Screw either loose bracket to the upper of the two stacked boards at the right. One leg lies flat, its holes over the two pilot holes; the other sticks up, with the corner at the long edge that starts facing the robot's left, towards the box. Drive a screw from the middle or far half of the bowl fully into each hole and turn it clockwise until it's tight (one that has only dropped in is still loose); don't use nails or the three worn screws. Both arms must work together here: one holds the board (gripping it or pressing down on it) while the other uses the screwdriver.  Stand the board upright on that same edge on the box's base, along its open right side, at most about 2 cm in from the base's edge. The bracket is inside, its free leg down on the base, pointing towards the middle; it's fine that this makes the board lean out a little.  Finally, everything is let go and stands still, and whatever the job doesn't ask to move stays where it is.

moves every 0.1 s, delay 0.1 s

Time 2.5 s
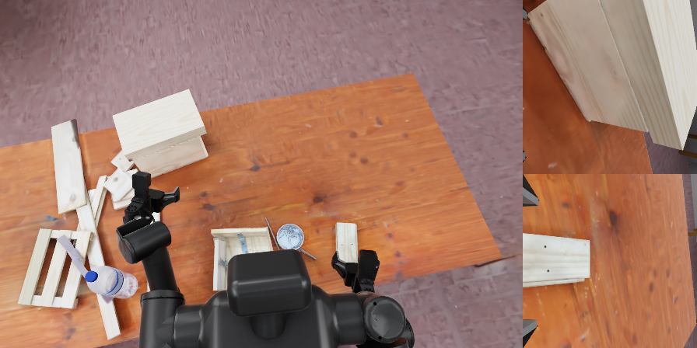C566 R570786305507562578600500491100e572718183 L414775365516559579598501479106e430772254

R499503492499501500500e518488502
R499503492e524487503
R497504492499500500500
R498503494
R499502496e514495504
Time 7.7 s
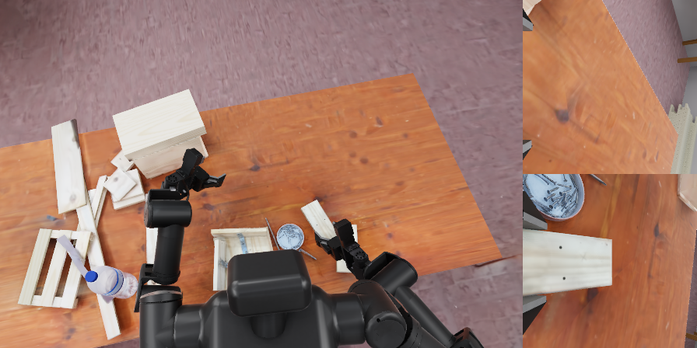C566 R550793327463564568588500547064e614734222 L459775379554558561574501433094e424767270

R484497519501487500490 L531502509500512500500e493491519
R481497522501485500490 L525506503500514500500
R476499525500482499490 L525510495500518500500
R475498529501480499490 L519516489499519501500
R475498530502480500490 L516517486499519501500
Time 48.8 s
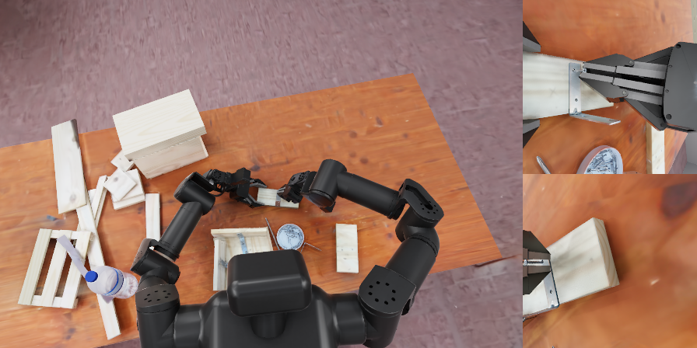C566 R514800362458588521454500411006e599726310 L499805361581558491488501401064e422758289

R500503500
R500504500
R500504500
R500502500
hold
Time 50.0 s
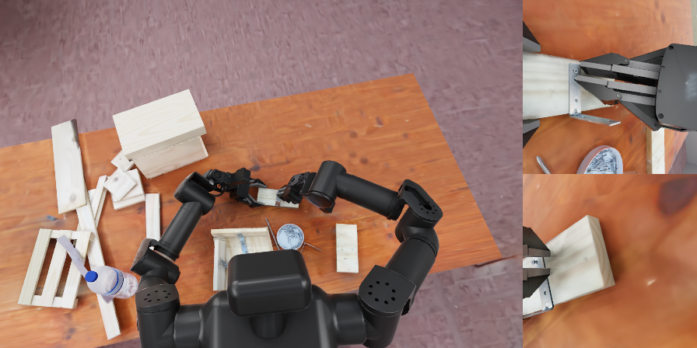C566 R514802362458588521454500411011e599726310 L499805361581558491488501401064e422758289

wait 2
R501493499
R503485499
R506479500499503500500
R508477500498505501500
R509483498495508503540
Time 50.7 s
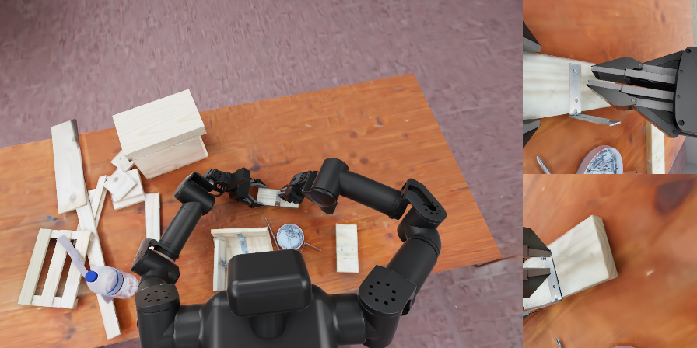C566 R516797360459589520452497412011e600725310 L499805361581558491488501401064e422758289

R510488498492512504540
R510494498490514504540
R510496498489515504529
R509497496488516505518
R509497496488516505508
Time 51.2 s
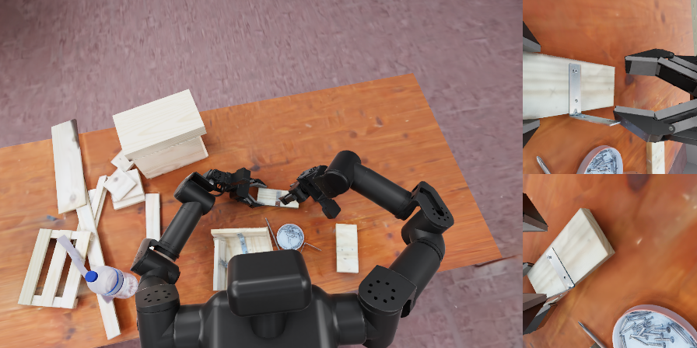C566 R519792357455588514435479427064e603725307 L499805361581558491488501401064e422758289

R508498496489515505500
R508498496489515504500
R508499495489515504500
R507499495489515505500
R506500494488516505500
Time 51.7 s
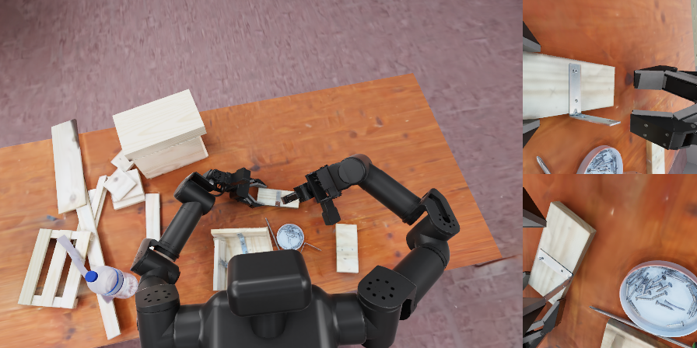C566 R522791354450586509422459453069e607727303 L499805361581558491488501401064e422758289

R506500494488516504500
R506501493488515504500
R505501492489515505500
R505501492489515505500
R504501491488514504500
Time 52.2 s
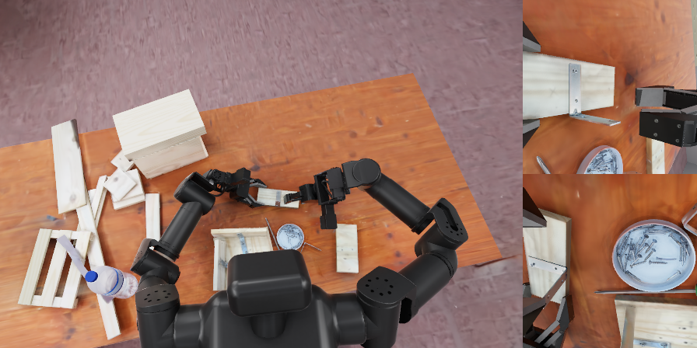C566 R523790350444582505418445486069e611728297 L499805361581558491488501401064e422758289

R503502491488515504500
R503502490489515505500
R503502489488514505500
R503502490488514505500
R502502490488515504500
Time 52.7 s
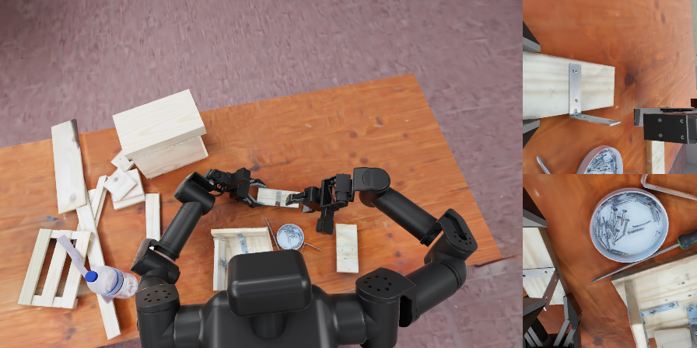C566 R524791346437578504424438520069e616728290 L499805361581558491488501401064e422758289

R502502489488515504500
R501502488488514505500
R501502489489514505500
R501502489489514504500
R501502489488514505500
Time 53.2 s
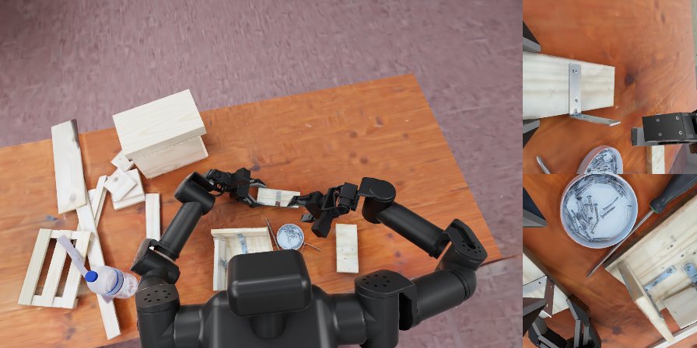C566 R525792341432573506440439552069e621727283 L499805361581558491488501401064e422758289

R501502489488515505500e507500484
R501502489488515504500e507499484
R500501488488514505500
R500502489489514505500
R501502489489514505500
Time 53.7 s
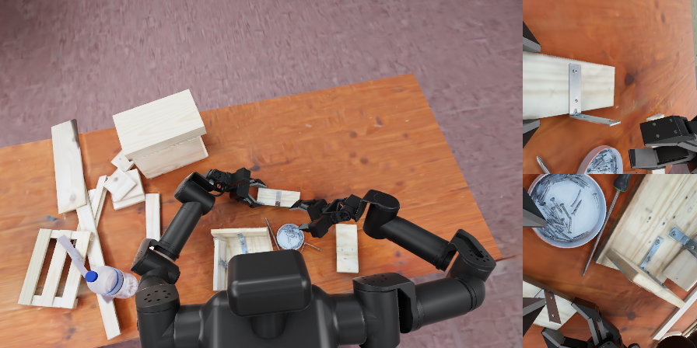C566 R525793336427568510463449578069e624726276 L499805361581558491488501401064e422758289

R500502488488514505500
R501502489488514504500
R500502489488514505500
R500501489489515505500
R501502489489515504500
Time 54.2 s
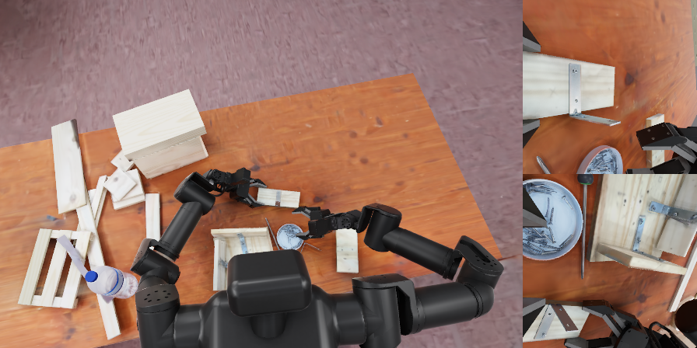C566 R525794332424563516491465593069e626723272 L499805361581558491488501401064e422758289

R501501489488514505500
R501501490488513505500
R501501494493508502500
R501500495495507502500
R500499496493509504500
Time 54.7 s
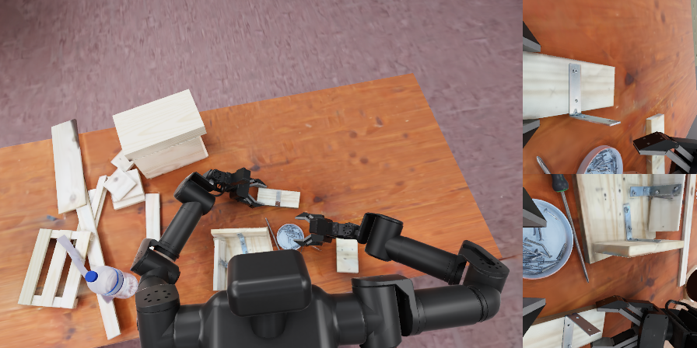C566 R525795327424561522514482597069e628720269 L499805361581558491488501401064e422758289

R501500494493509503500
R501500495493509503500
R501500494492510503500
R501500494493509503500
R500499496496504502500
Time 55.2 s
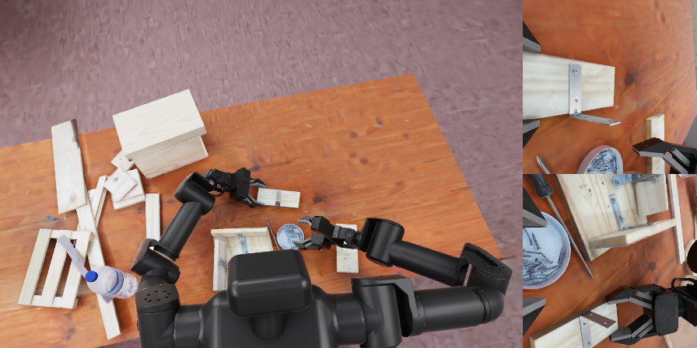C566 R526795325425560527532497595069e629718267 L499805361581558491488501401064e422758289

hold
hold
hold
hold
R501501500500500500460
R502504499500501500460
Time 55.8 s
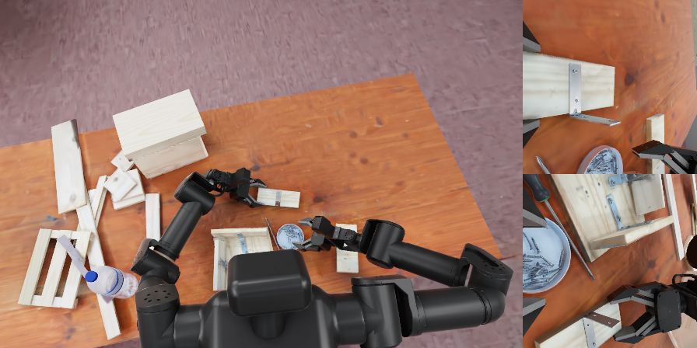C566 R526795324424559528534500594064e629718267 L499805361581558491488501401064e422758289

R502506499500501500460
R502508498500501500472
R502508498500501500484
R502507497500500500493
R501507497
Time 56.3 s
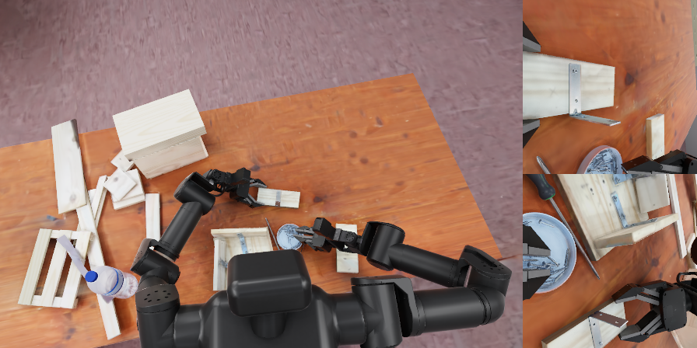C566 R527798324425559529535499594013e629719267 L499805361581558491488501401064e422758289

R501507497
R501507497499501500500
R500507498
R499508499
R499506499
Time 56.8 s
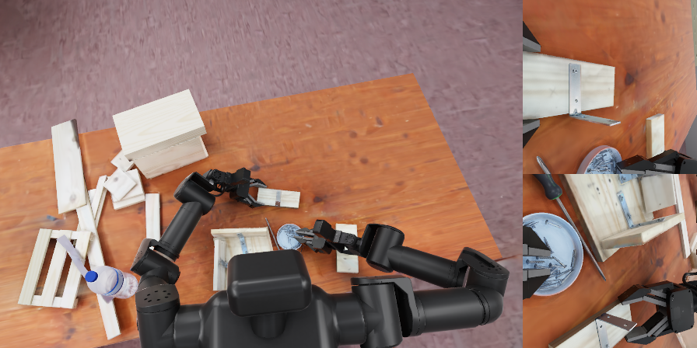C566 R527801323425559529536499593012e628720266 L499805361581558491488501401064e422758289

R497505499
R496505500
R496505501
R498504501
R499503500
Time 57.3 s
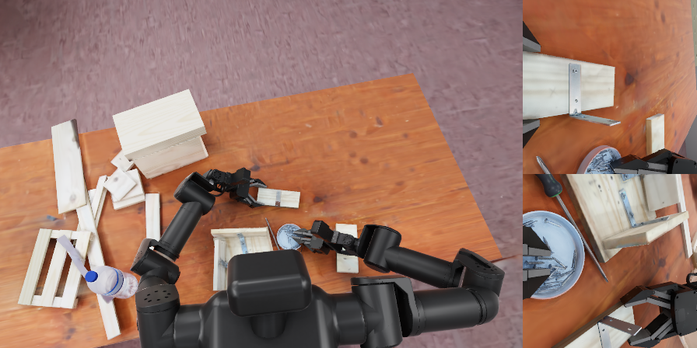C566 R526803323425559529536500593012e627723266 L499805361581558491488501401064e422758289

R500503500
R500503500
R500503499
R499503499
R500503499
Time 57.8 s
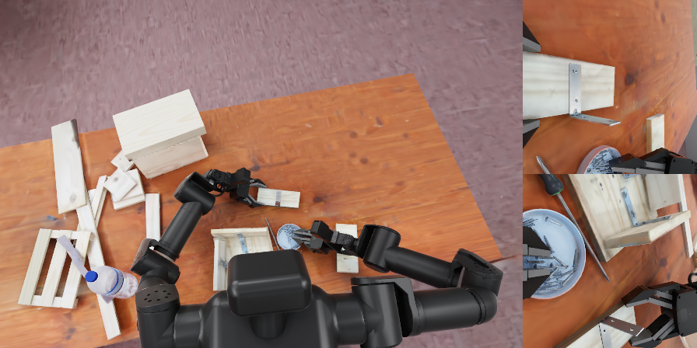C566 R526804324425559529536499593012e627724266 L499805361581558491488501401064e422758289

R500504499
R500500500
hold
hold
hold
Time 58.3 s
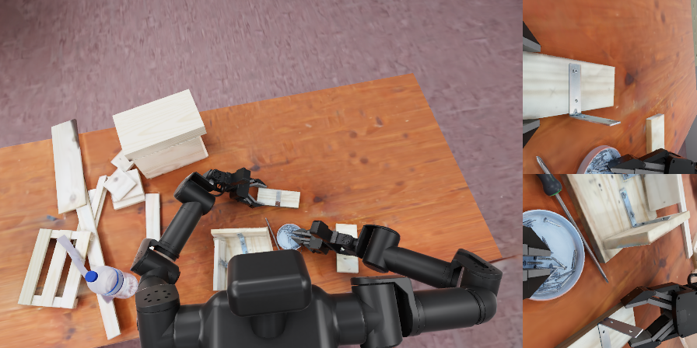C566 R525804323425559529536500593012e627724266 L499805361581558491488501401064e422758289

hold
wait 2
R500501501500500500487
R500500500500500501487
R500501500500500500494
R500501500500500500495
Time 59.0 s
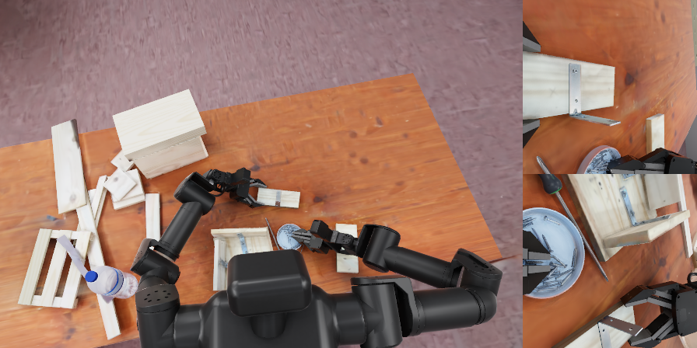C566 R525804324425559529536499593005e627724266 L499805361581558491488501401064e422758289

R500500499500500500495
R502495499
R504489498
R505484498
R505483499
R502489500
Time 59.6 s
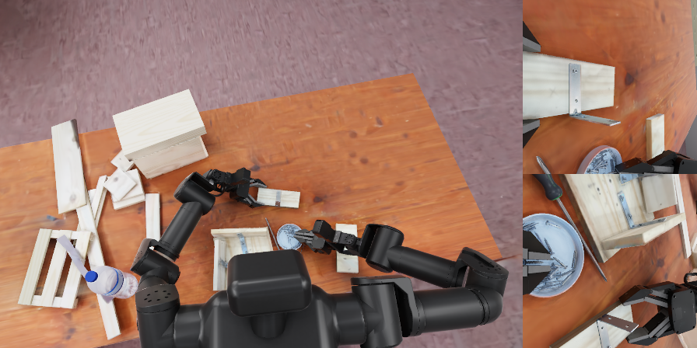C566 R527800323425559529536500593005e628720266 L499805361581558491488501401064e422758289

R500495501
R499498501
R499498501
R499498501
R499498501
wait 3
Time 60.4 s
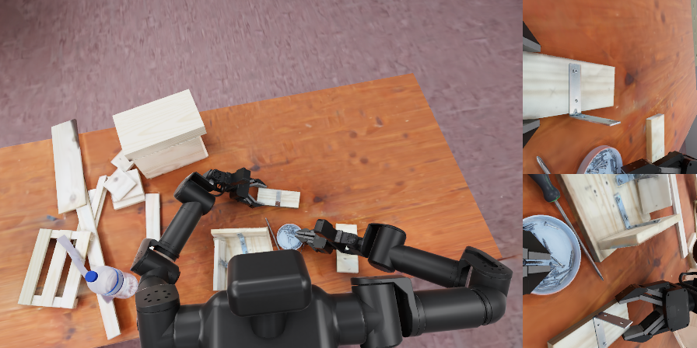C566 R528798323425559529536499593006e629718266 L499805361581558491488501401064e422758289

hold
R499497503505494499495
R498495505511487499495
R499494509513485498495
R499495509512486498495
R499494510512486498495
R499495511513485498495
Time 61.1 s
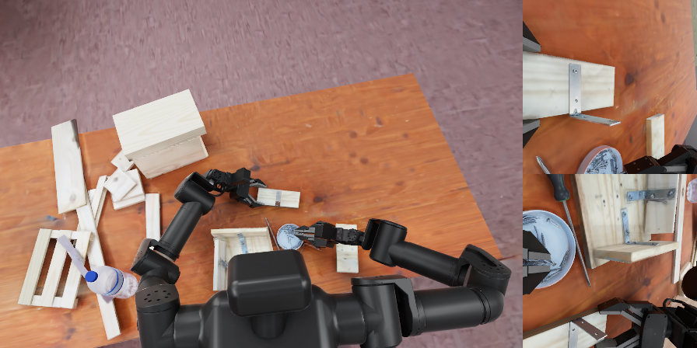C566 R527796325421557522514481597006e628719267 L499805361581558491488501401064e422758289

R499495512513485498495
R499495512513486498495
R499495512513486498495
R499496512512485498495
R499496513512485498495
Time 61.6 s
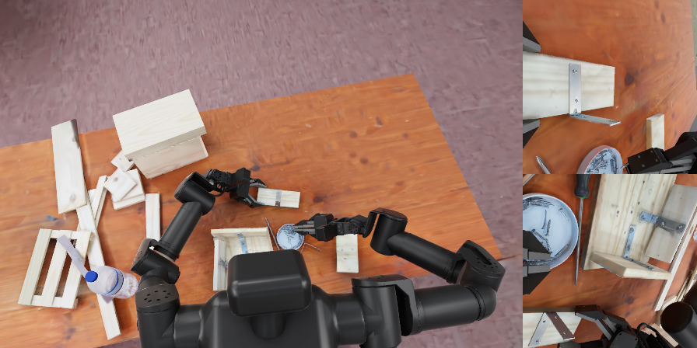C566 R526794328418556512486460591006e626723270 L499805361581558491488501401064e422758289

R499496514513486498495
R499496514513486498495
R499497514513485498495
R499497515513486498495
R499497515513486498495
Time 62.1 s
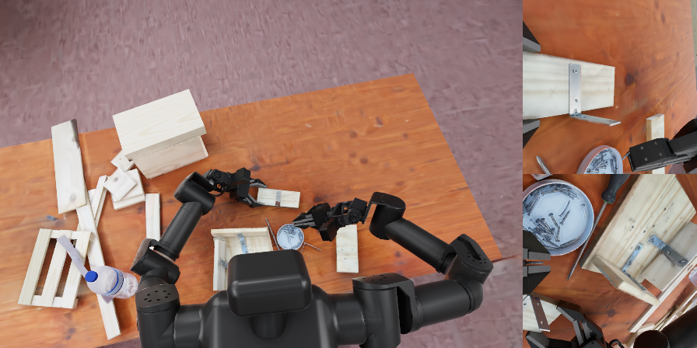C566 R525792333418558502461443572006e622729276 L499805361581558491488501401064e422758289

R499497514513485498495
R499497514513485498495
R499497515513486498495
R498498515513486498495e484512517
R498498514512486498495e482511519
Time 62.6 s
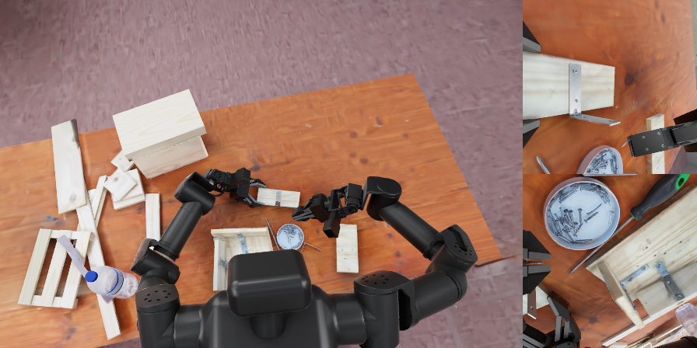C566 R525792338421561493442431544006e616733284 L499805361581558491488501401064e422758289

R497497514512486498495
R498498515513485498495
R497498515513485498495
R497498514513486498495
R496498513513486499495
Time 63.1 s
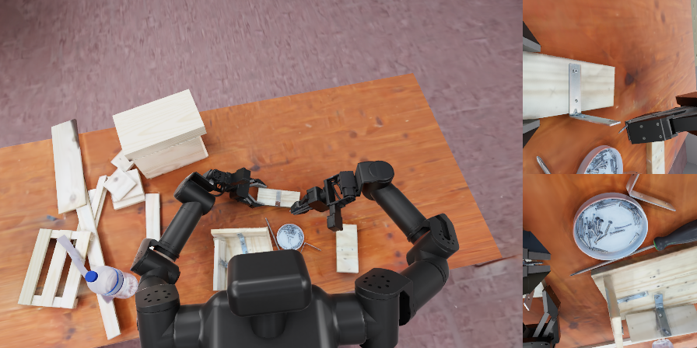C566 R524792343427567486432428511006e608737294 L499805361581558491488501401064e422758289

R496498513513486499495
R496497513512486498495
R496497512512485498495
R495498512513485499495
R494498512513485499495e491489515
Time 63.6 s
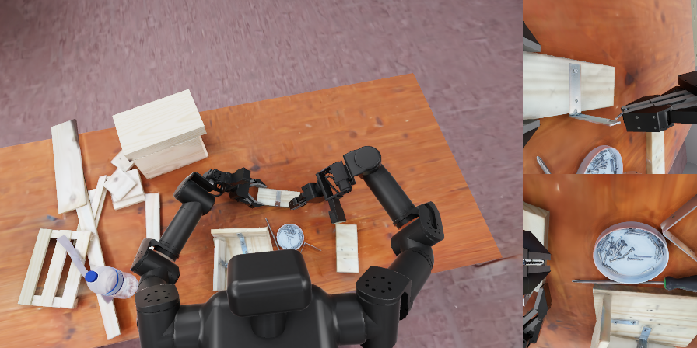C566 R523793348434573482431432476006e599736303 L499805361581558491488501401064e422758289

R493497510513485499495e496484515
R495499509514485497495
R495501508513485497495
R493501506512484498495
R493500505513484498495e502481510
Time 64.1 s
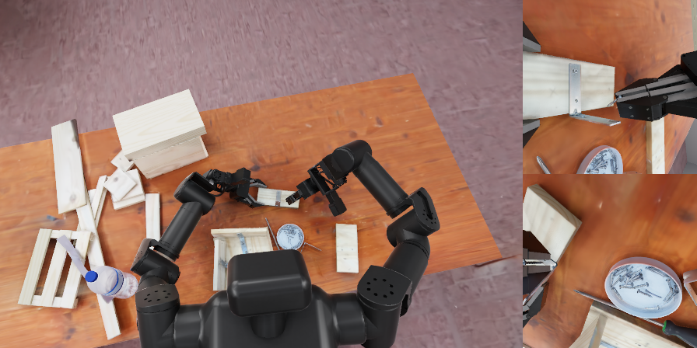C566 R521794352441579483439443445006e596731309 L499805361581558491488501401064e422758289

R493501505513484498495e504479509
R497503505513484497495
R494504504513485497495
R493504503513485497495
R493503502512484498495
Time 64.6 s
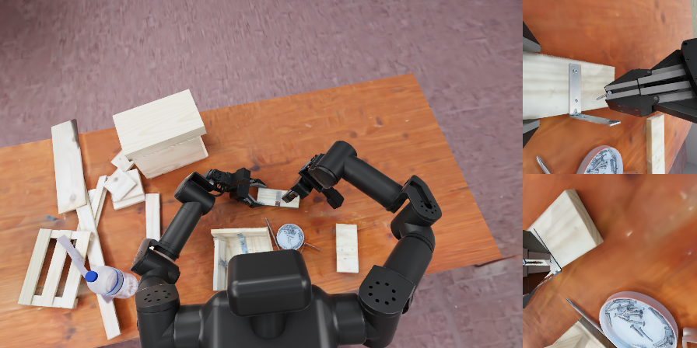C566 R518795355449585487456461419006e597725313 L499805361581558491488501401064e422758289

R493503501512484498495
R494504501512486498495
R493504499510488498495
R495503499507491499495
R496503500505493499495
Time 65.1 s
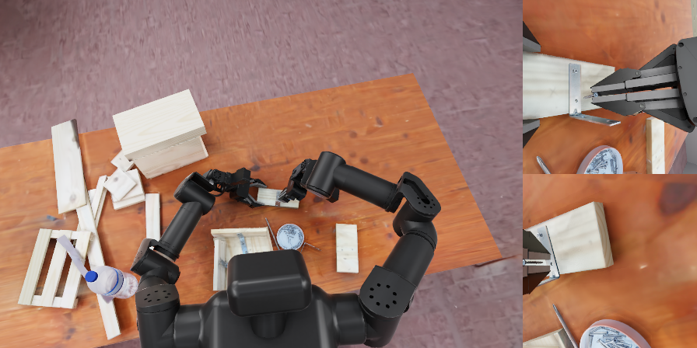C566 R514797355455589492476479405006e597723314 L499805361581558491488501401064e422758289

R497504500505494499495
R498504500504496499495
R499504499
R500502500
hold
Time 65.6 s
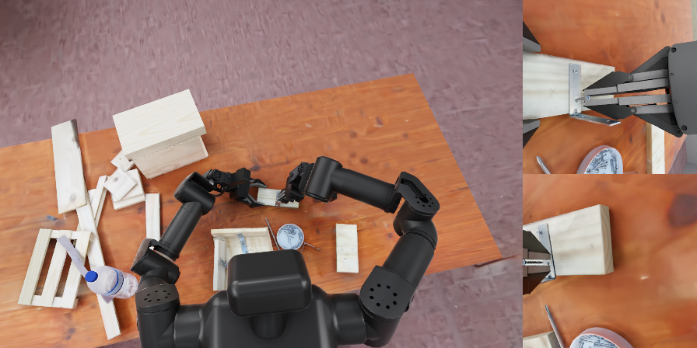C566 R514799355457590494483485403006e597722314 L499805361581558491488501401064e422758289

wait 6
R501500501
R501501500
R502502499
R502501499
R502503499
R501505499
R501506498
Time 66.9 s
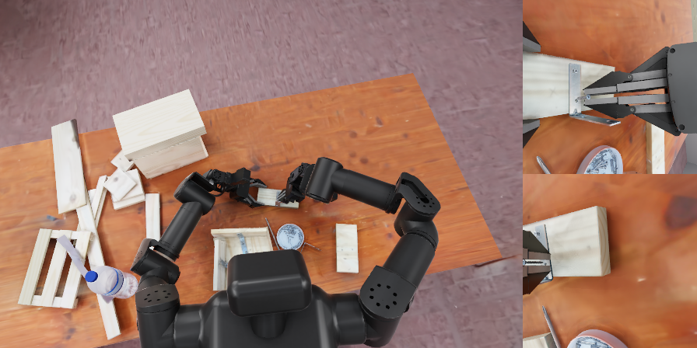C566 R514799355457590494483486402006e597722314 L499805361581558491488501401064e422758289

R501505499
R501504499
R501504499
R500504499
R501506499
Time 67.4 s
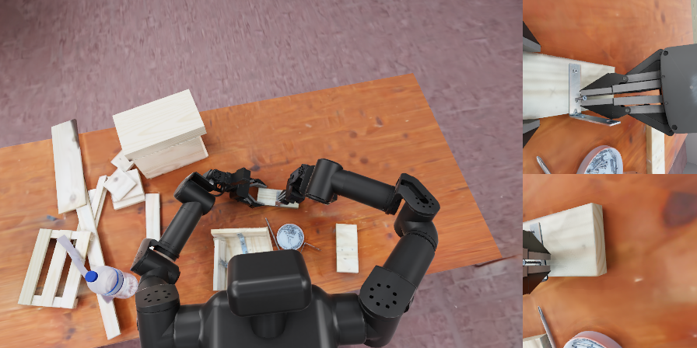C566 R514801355456590494483486402006e597723313 L499805361581558491488501401064e422758289

R500500500
R500500500500500500495
hold
hold
hold
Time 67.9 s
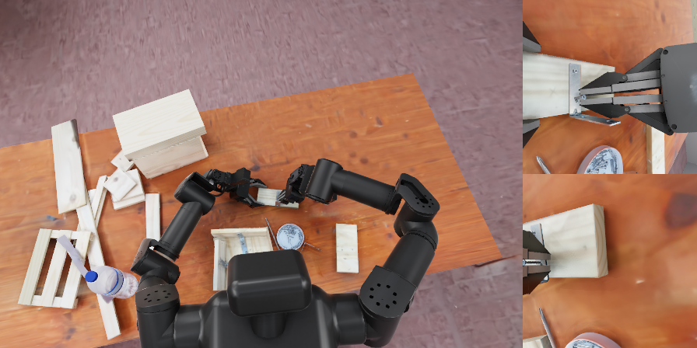C566 R514801355456590494483486402006e597723313 L499805361581558491488501401064e422758289

hold
R500499500
R500497500
R500495501
R500494501
R499495502
R500497502
R500498502
R500498501
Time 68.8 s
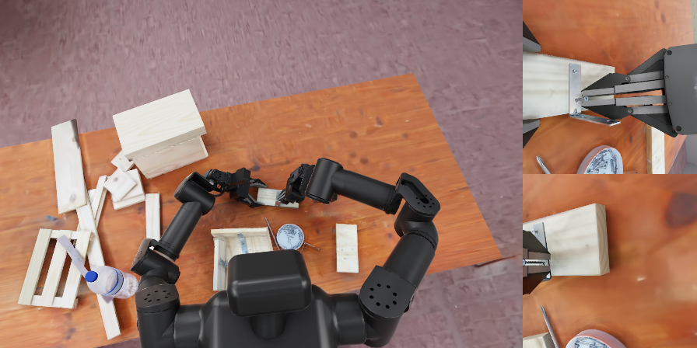C566 R514800355456590494483486402006e597723313 L499805361581558491488501401064e422758289

R500498501
R500498501
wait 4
R500501500
R501501499
R501501499
R501502499
R500503499
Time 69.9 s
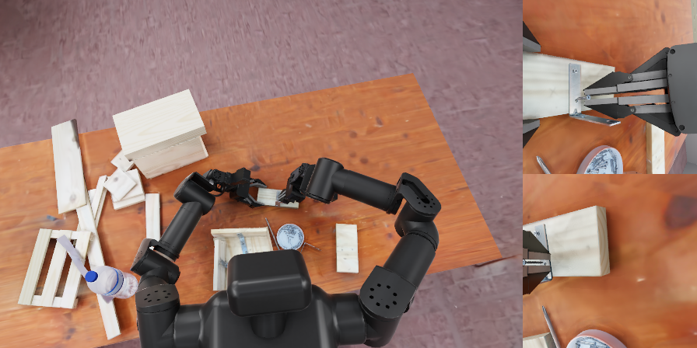C566 R514799355456590495483486402006e597722313 L499805361581558491488501401064e422758289

R500504498
R500504498
R501505499
R501505499
R501506498
R501506498
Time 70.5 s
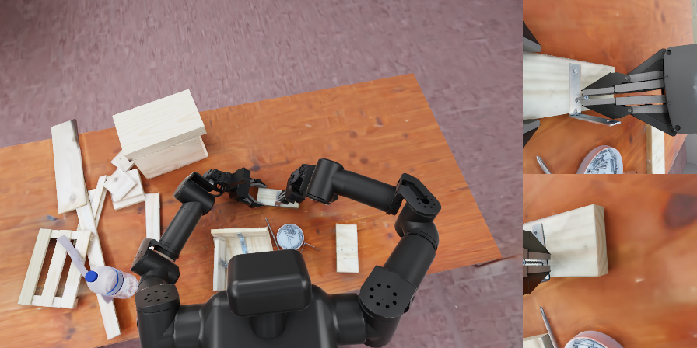C566 R514800355456590495483486402006e597723313 L499805361581558491488501401064e422758289

R501506499
R500505499
R500504499
R500503499
R500503499
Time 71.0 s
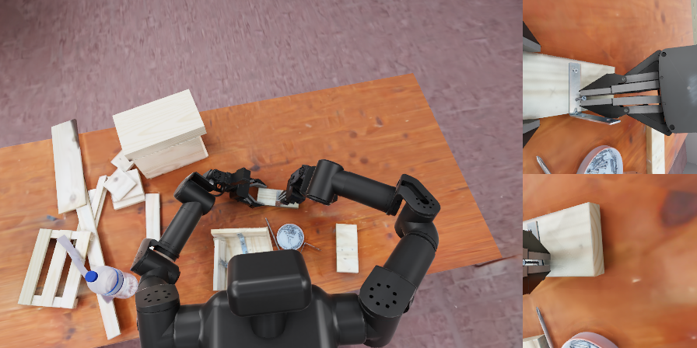C566 R514801355456590495483486402006e597723313 L499805361581558491488501401064e422758289

R500502499
R500502499
R500502499
hold
hold
R500500500
hold
R500499500
R501498500
hold
R501499499500500500514
R501499500500500500505
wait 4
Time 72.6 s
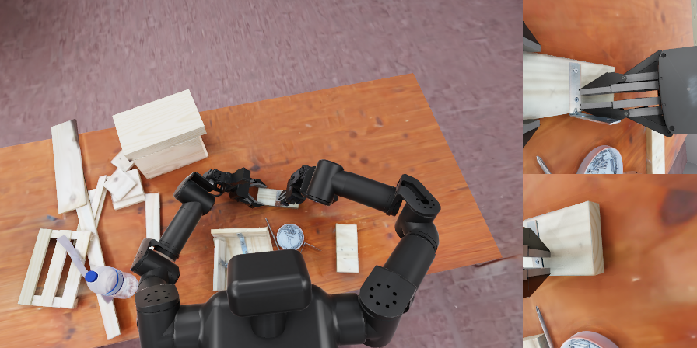C566 R514801354456590494483486402011e598723313 L499805361581558491488501401064e422758289

hold
R501492500
R503484500
R508480495501503500500
R514480490501505500500
R517488479500509499527
R517496471500512498527
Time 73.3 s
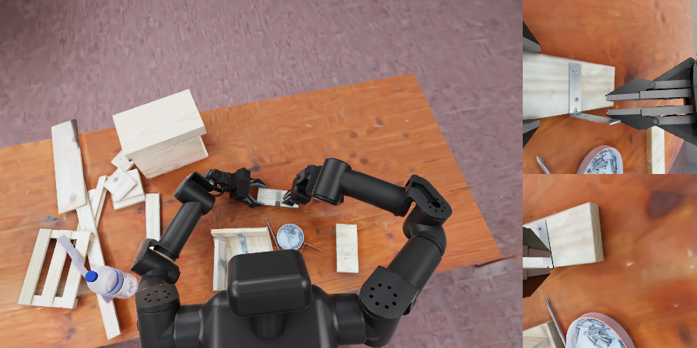C566 R519794351457590498477486404014e603721310 L499805361581558491488501401064e422758289

R514500471500510498519
R510501470500511498505
R507501466500514498500
R505501469500512499500
R502502469500513498500e510504486
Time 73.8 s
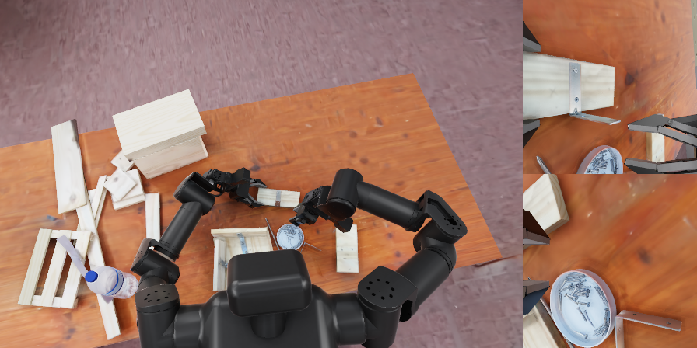C566 R525794336462592507456489411037e610725301 L499805361581558491488501401064e422758289

R498502467500515497500e509504487
R498503471499511498500
R495503470499512498500
R493503466500515497500
R493504468499511498500
